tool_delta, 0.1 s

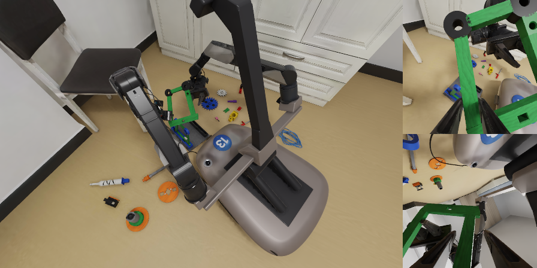R -32 658 598, -20 -2 -98, 90 -40 -17, 46. L -164 699 558, 40 72 57, 92 -27 -30, 24. Camera 1061, 0 85 53, 100 0 0

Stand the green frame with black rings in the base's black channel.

R500500501500500500500 L499500500500500500476
